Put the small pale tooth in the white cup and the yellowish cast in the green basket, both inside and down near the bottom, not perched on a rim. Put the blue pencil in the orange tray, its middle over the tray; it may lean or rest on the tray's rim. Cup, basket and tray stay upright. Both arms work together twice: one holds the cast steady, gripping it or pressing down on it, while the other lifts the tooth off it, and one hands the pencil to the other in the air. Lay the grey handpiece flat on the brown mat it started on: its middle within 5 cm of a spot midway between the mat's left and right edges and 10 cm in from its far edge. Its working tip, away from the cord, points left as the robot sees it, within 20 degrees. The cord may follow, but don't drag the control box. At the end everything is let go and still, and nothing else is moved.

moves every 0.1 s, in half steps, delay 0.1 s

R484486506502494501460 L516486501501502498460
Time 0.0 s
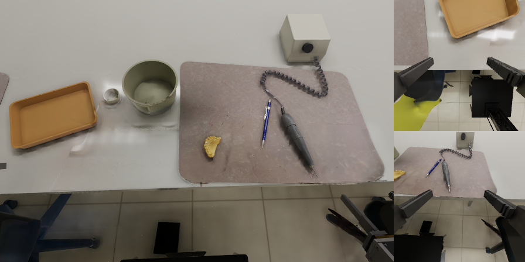C566 R587612266496563578600501505092e607590143 L390611281499595531600500503092e384595222

R467470515502486501460 L535470505505502496460
R466466516502486501460 L536466506506504494460
R467468515503488502464 L536468504503504495460
R480482509502492501477 L521482504502502497460
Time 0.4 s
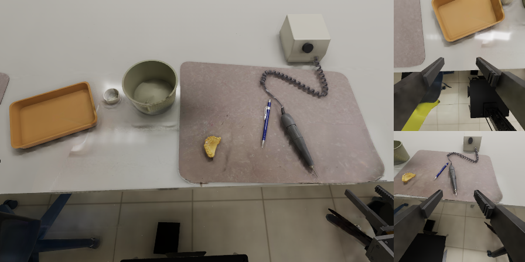C566 R581607268489562577599503512049e609594150 L395606282502594534600498500049e387594225

R493494503501496498490 L505496503501500498473
L502498501501498498486
L502498501500500500495
hold
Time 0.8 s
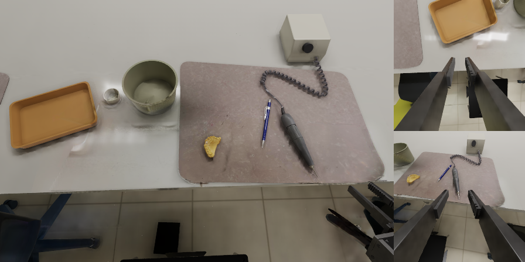C566 R580605269487562577599503515035e610595153 L397604282503594534600497500017e388593227

hold
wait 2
R493504503500498500500e499500502
R476516511498490503500e497506512
R453528522497478505500e496514528
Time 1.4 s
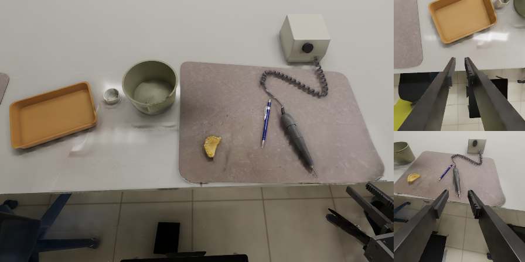C566 R578606269485562577599503517034e610596155 L397604282503594534600497500016e388593227

R430536529496468507500e495520544
R411540536496462510500e494524558
R397538539500456512500e493524567
R390534539502452511500e491522573
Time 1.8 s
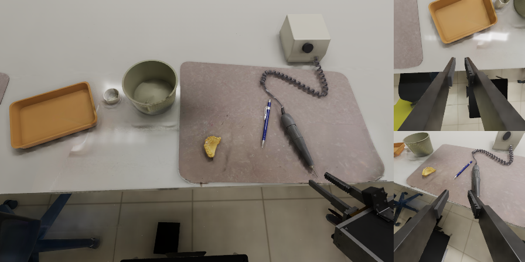C566 R562615276463563568590508542034e610600165 L397604282503594534600497500016e388593227

R390530539504452512500e491520582
R396524540506454513500e493516586
R401516539507458512500e492510587
R413506539510462511500e492506583
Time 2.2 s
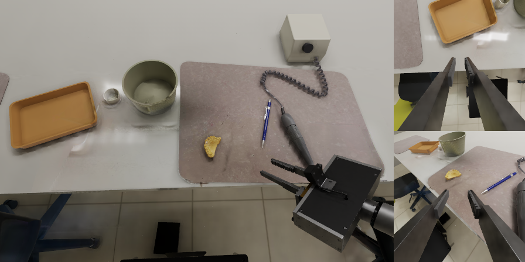C566 R538621284435556552569513572034e608603181 L397604282503594534600497500016e388593227

R430508539511466509500e494500577
R444504536512474508500e496496566
R459500531510480506500e497496553
R473500523507486504500e497496541
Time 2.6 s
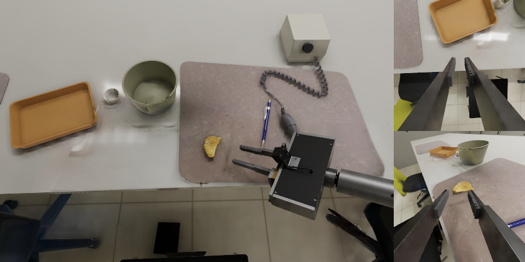C566 R524623292421548539549510587034e607604197 L397604282503594534600497500016e388593227

R486500515503494502500e498496525
R494500506e499498509
hold
hold
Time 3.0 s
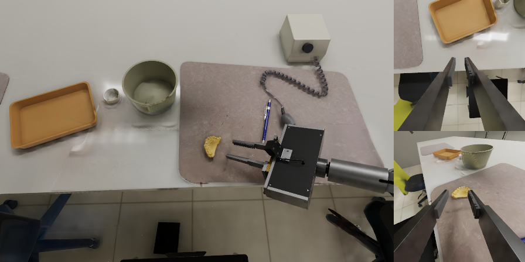C566 R521623295419546536545509589034e606603202 L397604282503594534600497500016e389593227

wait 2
L510504504e505504496
L534518514500500496500e518510490
L565536525500500493500e535516482
L597552534501502491500e548520476
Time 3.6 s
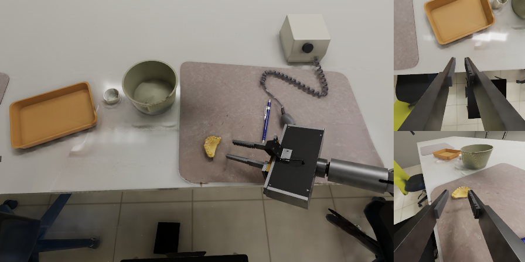C566 R521623295419546536545509589034e606603202 L402606284505594534600495500016e392594226

L625560539504504490500e561522468
L649564538506504490500e573522464
L672562532511508490500e579518458
L686554521514510490500e581514455
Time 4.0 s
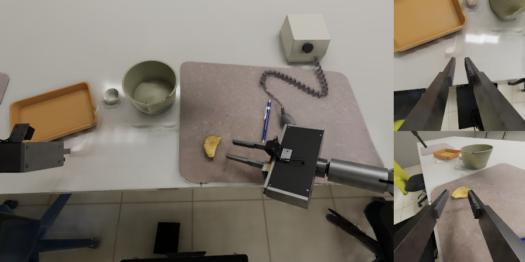C566 R521623295419546536545509589034e606603202 L431619293512592538599488496016e405598219

L697538512515512488500e583506456
L699518501519516489500e580500456
L693496495521516485500e576496456
L677484487521516485500e565492461
